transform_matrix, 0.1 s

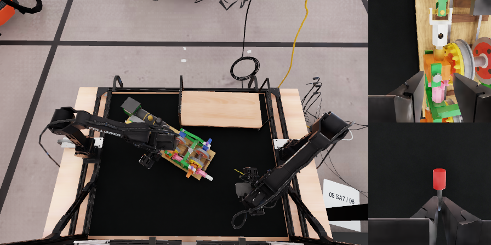R -178 -247 63, -1 18 -98, 100 4 0, 3. L -9 111 118, 13 -20 -97, 81 -54 22, 26. Camera -297 6 1043, 41 1 -91, 1 -100 -1
right matrix: -0.038 0.999 -0.006 -0.178 0.982 0.038 0.184 -0.247 0.184 0.001 -0.983 0.063; gripper: 0.003
left matrix: 0.571 0.810 0.132 -0.009 0.816 -0.542 -0.200 0.111 -0.090 0.222 -0.971 0.118; gripper: 0.026

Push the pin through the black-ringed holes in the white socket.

right matrix: -0.027 1.000 -0.003 -0.174 0.971 0.027 0.236 -0.233 0.236 0.004 -0.972 0.070; gripper: 0.000
left matrix: 0.586 0.800 0.128 -0.017 0.799 -0.545 -0.255 0.105 -0.135 0.252 -0.958 0.125; gripper: 0.025
